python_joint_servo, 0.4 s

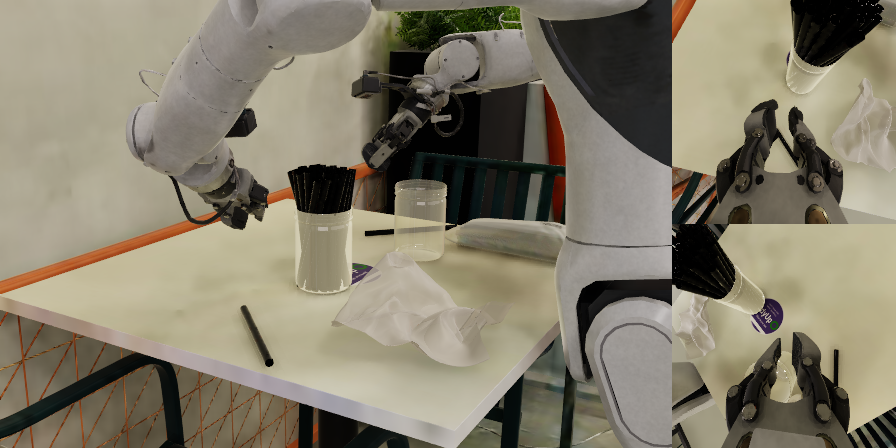R joints -31 -29 27 -96 -7 -18 45, 476 -183 170, 34 64 -69, 73 -64 -23, 14. L joints -1 -40 26 -73 27 -46 9, 478 176 154, 14 -79 -59, -97 -24 9, 14. Camera -227 1085 447, 51 -82 -26, -85 -53 0
right.servo_j([-0.538, -0.499, 0.468, -1.672, -0.127, -0.308, 0.780])
right.gripper.move(0.014)
left.servo_j([-0.015, -0.702, 0.462, -1.283, 0.468, -0.800, 0.163])
left.gripper.move(0.014)

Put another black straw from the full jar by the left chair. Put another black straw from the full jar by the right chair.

right.servo_j([-0.644, -0.455, 0.485, -1.811, -0.114, -0.266, 0.566])
right.gripper.move(0.013)
left.servo_j([0.080, -0.761, 0.389, -1.113, 0.760, -0.902, 0.576])
left.gripper.move(0.013)
